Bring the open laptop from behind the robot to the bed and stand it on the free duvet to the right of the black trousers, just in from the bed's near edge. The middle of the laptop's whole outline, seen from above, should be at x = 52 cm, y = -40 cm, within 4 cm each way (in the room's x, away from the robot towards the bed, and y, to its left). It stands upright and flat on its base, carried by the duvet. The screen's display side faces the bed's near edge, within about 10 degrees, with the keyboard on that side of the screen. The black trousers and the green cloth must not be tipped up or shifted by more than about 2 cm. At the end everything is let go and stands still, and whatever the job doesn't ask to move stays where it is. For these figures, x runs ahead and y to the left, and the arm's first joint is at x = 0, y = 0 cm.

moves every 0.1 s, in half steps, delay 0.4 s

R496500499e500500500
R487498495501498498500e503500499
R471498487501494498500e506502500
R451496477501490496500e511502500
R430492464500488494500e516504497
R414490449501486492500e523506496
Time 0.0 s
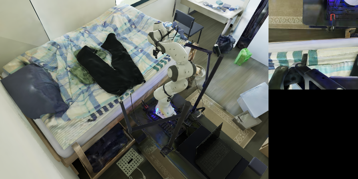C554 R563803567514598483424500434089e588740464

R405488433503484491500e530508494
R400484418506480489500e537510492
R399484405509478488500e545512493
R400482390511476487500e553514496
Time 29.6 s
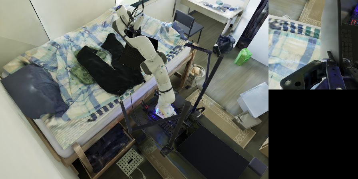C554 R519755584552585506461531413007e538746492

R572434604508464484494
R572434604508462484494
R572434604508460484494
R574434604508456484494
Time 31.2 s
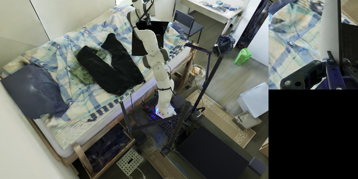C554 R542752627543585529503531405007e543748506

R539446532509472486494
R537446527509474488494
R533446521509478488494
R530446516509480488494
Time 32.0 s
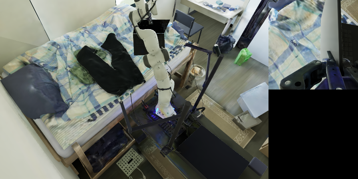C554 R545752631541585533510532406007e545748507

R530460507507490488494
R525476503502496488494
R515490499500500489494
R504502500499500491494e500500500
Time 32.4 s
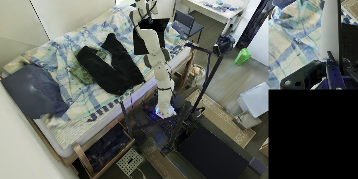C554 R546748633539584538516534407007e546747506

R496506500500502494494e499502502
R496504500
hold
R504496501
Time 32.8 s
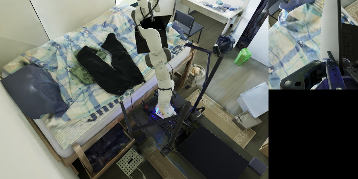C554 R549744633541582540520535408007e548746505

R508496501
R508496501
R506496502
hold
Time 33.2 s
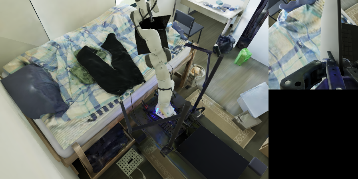C554 R548746633543581539521533408007e548746505

hold
R496500500
R496498500
R502500505500496500494
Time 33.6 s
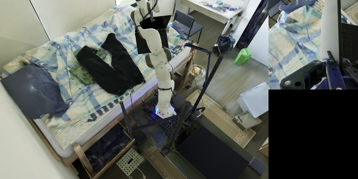C554 R549745633543581539520534408007e548746505

R510500512498490499494
R520502522498482499494
R527506529496472499494
R538514535496462500494
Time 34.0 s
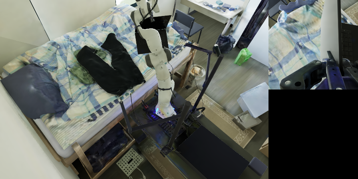C554 R549745633542581539520534408007e549746505

R544520538496456500494
R547526534495450502494
R548532531497446503494
R546540519497444503494
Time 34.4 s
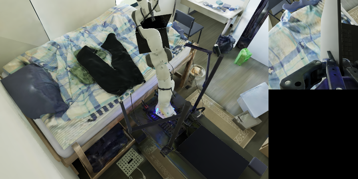C554 R551745636541581543526534410007e550745505

R543550512498444506494
R534564495498448506494
R520576480497452508494
R501588468497462509494
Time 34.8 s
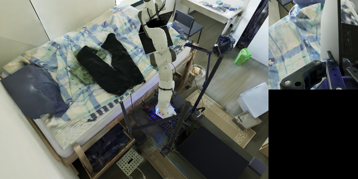C554 R559746642533580550544534417007e558743502

R483594460495470509494
R459596472493476506494
R444594485492484504494
R434590505491490501494
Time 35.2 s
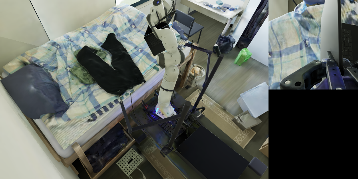C554 R571752644525580555559533426007e573740496

R432586517491494497494
R433586526489496494494
R438590535488498491494
R452572531488498491494
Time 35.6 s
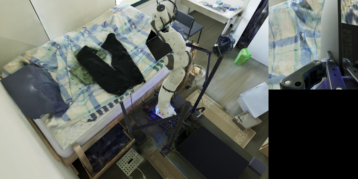C554 R572765640519582554565531431007e584739491

R455572535488498487494
R458572538485498484494
R469554531488498487494
R469554538485500482494
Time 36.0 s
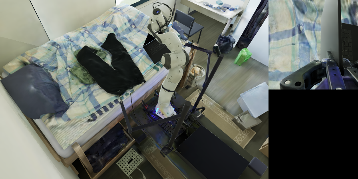C554 R564777643520584551567527430007e578739493

R470554546484500479494
R482544538485500484494
R477554545482500480493
R474564546478500479493
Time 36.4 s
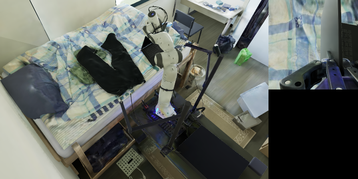C554 R558788646523585547568520430007e565741498

R470576551472502477493
R469584555471502474493
R481574544475502480493
R487574540477502481493
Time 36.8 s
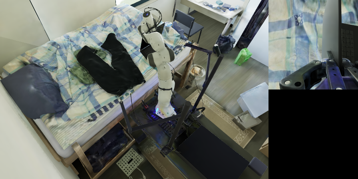C554 R552793651529586543570512430007e552745505

R495568532478502483493
R500562523477504487493
R506558519480504490493
R507554515480504490493
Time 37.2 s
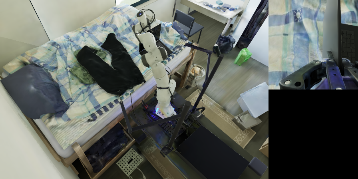C554 R545800658537586536571499429008e541755516

R509550510481502493493
R510548508483502494493
R513546505482502496493
R513544505484502496493
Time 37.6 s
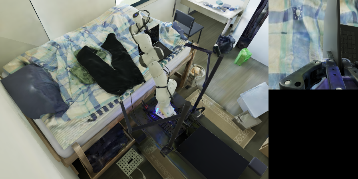C554 R542806662543585531570490429008e536763524

R513544505484502496493
R514542503484502496493
R515538499486502497493
R518534498485502499493
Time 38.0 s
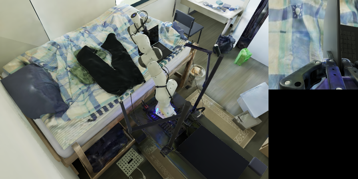C554 R540809664546584528569485429008e535768529

R518532496487502500493
R519530494489500500493
R520528492489500500493
R520528492489500500493
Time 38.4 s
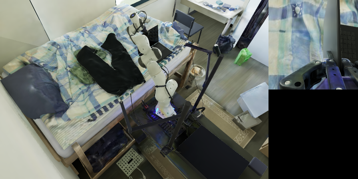C554 R540811665548583526569483429008e535772532

R521526491491502501493
R521524491492504499493
R521524491492504499493
R523522489492504499493
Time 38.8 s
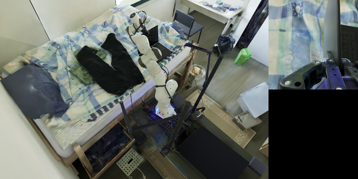C554 R539811666548584526569482430008e535773534

R510506495496502500537
R500492500500500500537
R493472491508500503540
R479470475511504506540
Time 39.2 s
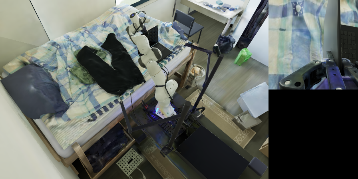C554 R539812666548584525569481431008e535774534

R468470458512504509540
R463468444513506511540
R462470435513510516540
R464476429515510518536
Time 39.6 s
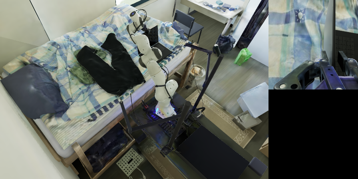C554 R540804669548582530571483431032e536774534

R476506438507510515527
R485538448500510513518
R494564459494510511509
R498572470493510508500
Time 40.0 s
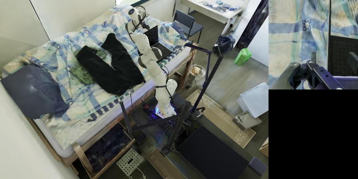C554 R535790667547579541572493431067e534768528

R499572474493508508500
R495566473493508506500
R498562471493508506500
R508558473492508505500
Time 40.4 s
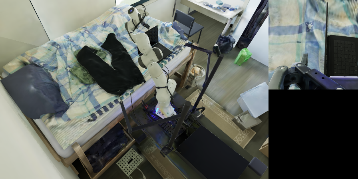C554 R533784663544578544572498431090e534762522

R523554479490508503500
R532548488491506501500
R532536495492504499500
R520522499
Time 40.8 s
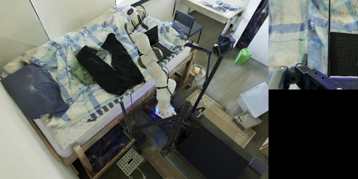C554 R529786662542579545572501430089e534761520

R506508500
hold
R496496505
R496494505
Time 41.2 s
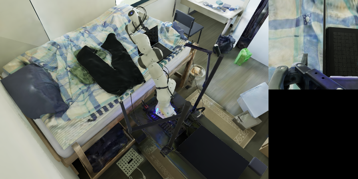C554 R532792659543581540570499428089e534760518

R496496505
R496496505
R497496503
R499498504
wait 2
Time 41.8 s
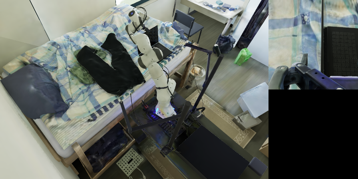C554 R533793659543581540569499428089e534760518

hold
R501504503
hold
hold
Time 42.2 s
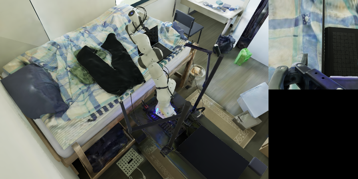C554 R532792659543581540570499429089e534760518

hold
hold
hold
hold
hold
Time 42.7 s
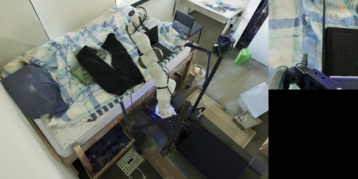C554 R533792660543581540570498429089e534760519

hold
hold
hold
hold
hold
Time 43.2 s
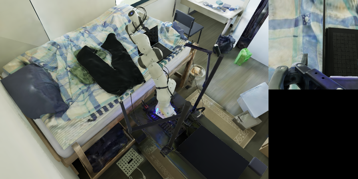C554 R533792660543581540570498429089e534760519

hold
hold
hold
hold
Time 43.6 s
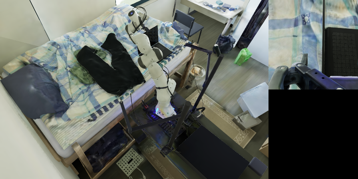C554 R533792660543581540570498428089e534760519

hold
hold
hold
hold
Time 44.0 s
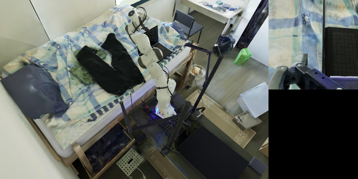C554 R532792660543581540570498428089e534760519

done
